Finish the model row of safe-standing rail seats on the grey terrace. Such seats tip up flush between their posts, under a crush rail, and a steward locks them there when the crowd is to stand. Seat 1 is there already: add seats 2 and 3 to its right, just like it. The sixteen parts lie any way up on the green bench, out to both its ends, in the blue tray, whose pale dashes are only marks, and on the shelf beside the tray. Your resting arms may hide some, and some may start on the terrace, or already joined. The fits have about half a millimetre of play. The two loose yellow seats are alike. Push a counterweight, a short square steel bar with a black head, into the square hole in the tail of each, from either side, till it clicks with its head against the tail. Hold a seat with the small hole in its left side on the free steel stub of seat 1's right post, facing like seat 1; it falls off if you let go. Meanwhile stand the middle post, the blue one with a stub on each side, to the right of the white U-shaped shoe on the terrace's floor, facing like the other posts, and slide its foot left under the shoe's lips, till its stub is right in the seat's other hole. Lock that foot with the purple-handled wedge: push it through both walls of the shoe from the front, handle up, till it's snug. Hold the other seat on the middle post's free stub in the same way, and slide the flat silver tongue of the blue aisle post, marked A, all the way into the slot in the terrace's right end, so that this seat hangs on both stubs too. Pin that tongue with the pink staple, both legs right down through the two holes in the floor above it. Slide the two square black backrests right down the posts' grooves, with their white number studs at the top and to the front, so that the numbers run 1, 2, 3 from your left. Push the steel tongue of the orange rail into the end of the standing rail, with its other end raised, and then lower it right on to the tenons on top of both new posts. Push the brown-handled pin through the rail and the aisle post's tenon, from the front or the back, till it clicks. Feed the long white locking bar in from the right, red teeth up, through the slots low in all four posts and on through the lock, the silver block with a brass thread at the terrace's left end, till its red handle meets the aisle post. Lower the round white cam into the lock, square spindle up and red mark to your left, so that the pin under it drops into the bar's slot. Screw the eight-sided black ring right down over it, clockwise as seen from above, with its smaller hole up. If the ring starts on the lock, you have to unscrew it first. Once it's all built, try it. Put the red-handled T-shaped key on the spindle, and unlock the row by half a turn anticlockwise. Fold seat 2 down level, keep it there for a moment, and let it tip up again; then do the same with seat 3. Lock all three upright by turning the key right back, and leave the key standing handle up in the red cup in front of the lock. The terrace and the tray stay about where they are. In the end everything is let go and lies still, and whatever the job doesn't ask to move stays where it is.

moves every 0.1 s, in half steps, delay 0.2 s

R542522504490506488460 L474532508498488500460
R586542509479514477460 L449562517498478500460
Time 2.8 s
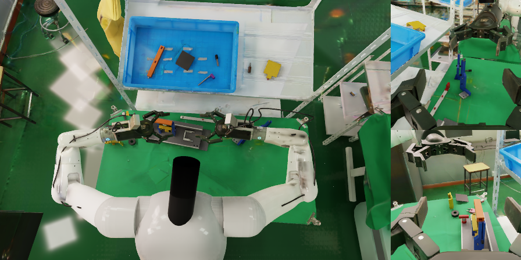C572 R504743331403513519520507598096e608729260 L483740332598509519519495402095e379737260

R608552510478518472460 L435580516496474499460
R604556506478518472472 L433576518496472499464
R603554501478518472483 L433576516494470499475
R606546498478520472492 L431574514496468499487
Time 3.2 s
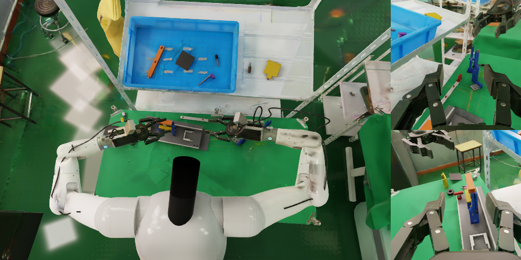C572 R522753333409533525532519593045e613720256 L471754335593509535536494407041e378740248

R610542496478522474500e523434469 L430574508496468499500
R610540494480522473500 L432572506494468499500
R611540499482524475500 L431570504496466501500
R610544496482524475500 L429570501496466501500
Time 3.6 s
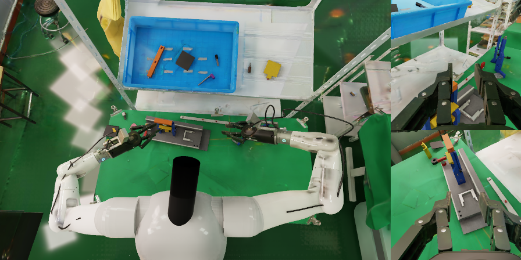C572 R544762332421553531550526583037e617709250 L457769337583511555556492417029e380743232

R610554494482524475500 L430568496496466501500
R606558498483522475500 L430564496496466501500
R603566499483522477500 L430562492496464501500
R599568501483522477500 L430560492496464501500
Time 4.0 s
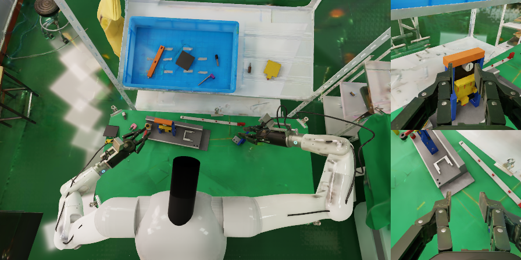C572 R566773331438570535568526569037e619703247 L442783337567514573574492433029e386746217

R597572500483522477500 L431558488496466501500
R592572504487520480500 L429554485495466503500
R590576505487520480500 L428554483495464503500
R590578505485520480500 L432552484495466503500
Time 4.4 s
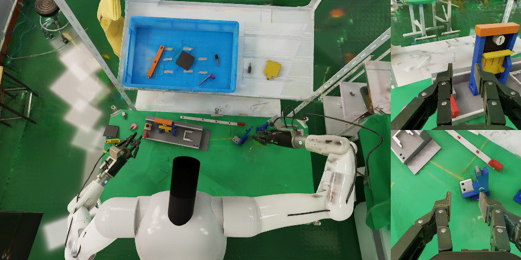C572 R586787332455582534581521555037e619703248 L428795335547517586588493453029e397750204

R590576507487520480500 L432550482495466503500
R592574510489522480500e494508523 L432550480495466505500
R592574508489522480500e494508525 L433550478493466505500
R594572510489522478500 L433548478493466505500e561506473
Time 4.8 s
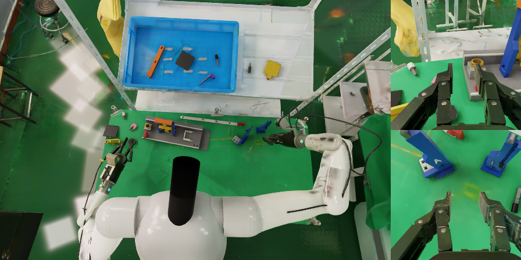C572 R605803332473591531591514539037e618706252 L414805331525521595597496476029e410752196

R580562508491520480500 L440542479495470505500
R566554504492516485500 L452536481496474501500
R548540501494512489500 L464526486496480501500
R534528501495508491500 L473516492498486500500
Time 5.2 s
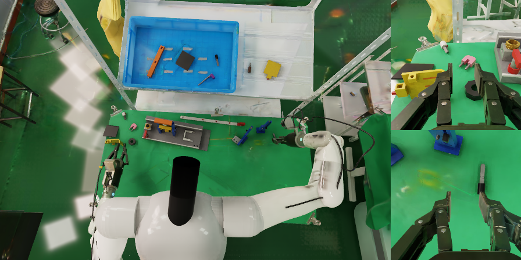C572 R622817333490596527597503524037e616709257 L402814327504526597600499496029e421754192

R516512502 L486506496500494500500e501498496
R506502501 L494502499e492496497
hold
hold
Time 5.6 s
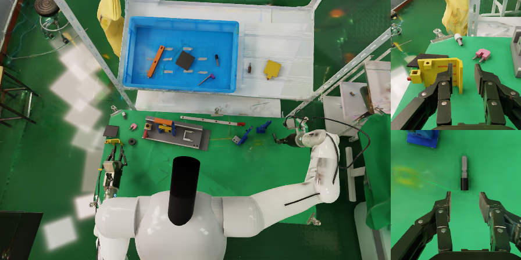C572 R626820333494597526598500521037e615710259 L399815326498526596600499502029e424755191

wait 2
L499516508496498499500
L497534518494496499500
L498536524494496501500
L499530522494496501500
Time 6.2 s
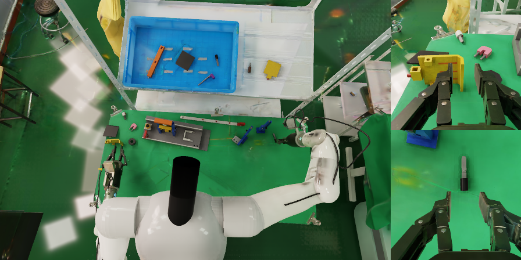C572 R626820334494596526598500521037e615710259 L398819328497529596600499504029e424755192

L500524516
L500512510e489502508
L503512509498498500500e485500504
L499512510
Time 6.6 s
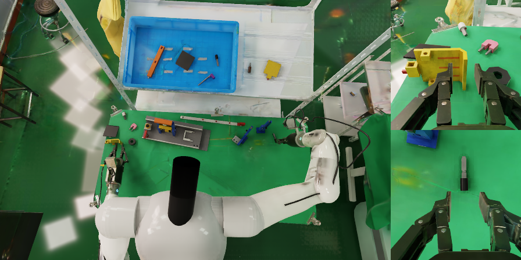C572 R626820334494597526598500521037e615710259 L398823331495531595600500505029e424758195

L499514508
L499512510498500500500
L500510512
L500508512498500500500
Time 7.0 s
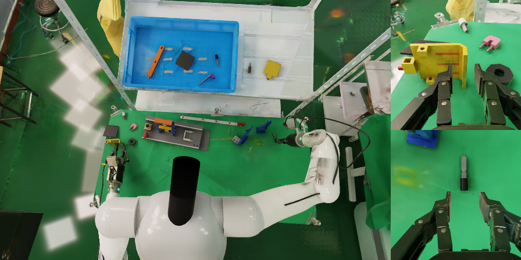C572 R626820334494597526598500521037e615710259 L398827332494533594600499506029e422758196

L501506506
L501502504
hold
hold
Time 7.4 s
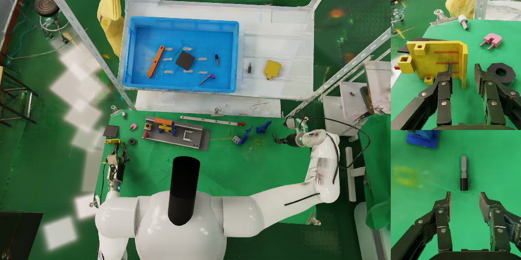C572 R626820334494597526598500521037e615710259 L398828333494534594600499507029e422759197

hold
hold
L500500500500500500471
L500500500500500500471
L500500500500500500483
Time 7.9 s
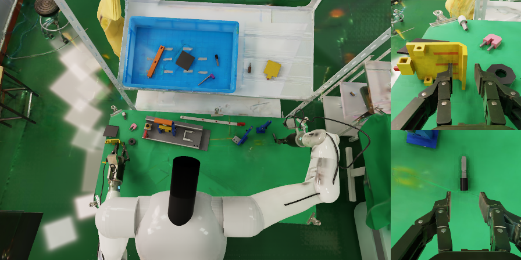C572 R626820334494597526598500521037e615710259 L398828334494534594600499506023e422759198

hold
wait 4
L500494500
L500488500500498502496
L500466498504502501496
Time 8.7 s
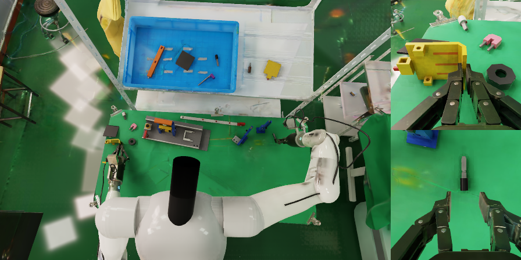C572 R626820334494597526598500521037e615710259 L398827334494534594600499507005e422758197

L500448498510504500496
L496436499514506500496
L500434500514506498496
L498460498508504499496
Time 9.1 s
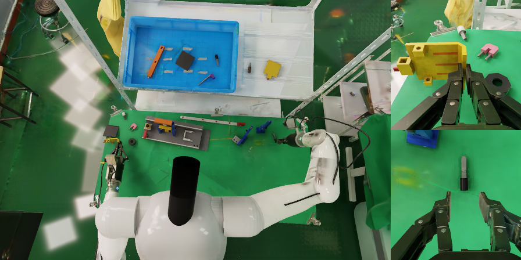C572 R626820334494597526598500521037e615710259 L398818334496529596600499504005e420757195

L498486500
L498496500
L498496500
L498494502
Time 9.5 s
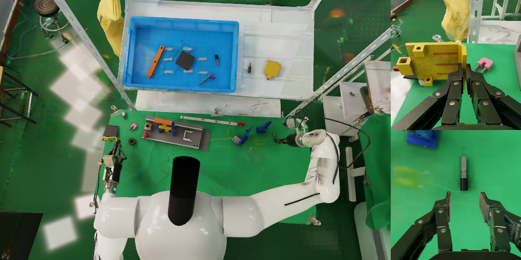C572 R626820334494597526598500521037e615710259 L398814334498526597600498502005e419755194

L498494502
hold
hold
hold
